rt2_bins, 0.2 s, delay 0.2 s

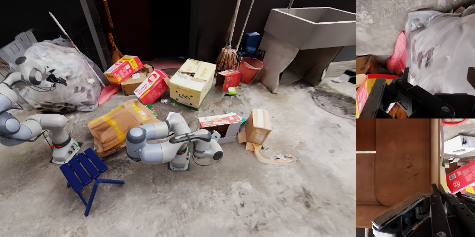R 100 -637 217, 90 21 -38, -22 98 0, 4. L 351 536 410, 51 -1 -86, -2 100 -2, 88. Camera -719 -481 1163, 70 2 -71, 5 -100 2

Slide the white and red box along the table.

0 129 128 127 128 129 128 248 128 128 128 128 128 128 0
